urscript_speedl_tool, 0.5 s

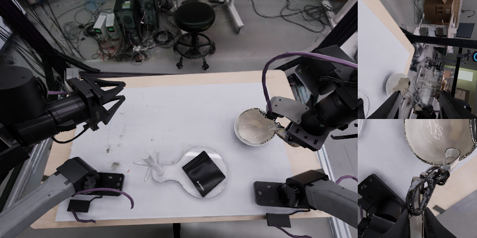R 278 430 149, 1 100 1, 65 -1 76, 11. L -148 330 229, 64 38 66, 26 -92 28, 36. Camera 616, -3 90 43, 100 3 0

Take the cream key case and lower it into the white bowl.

speedl(in_tool([-0.021, 0.000, 0.122, 0.04, -0.27, 0.00]), a=5) # right
rq_move(255) # right
speedl(in_tool([0.000, 0.000, 0.000, 0.00, 0.00, 0.00]), a=5) # left
rq_move(153) # left
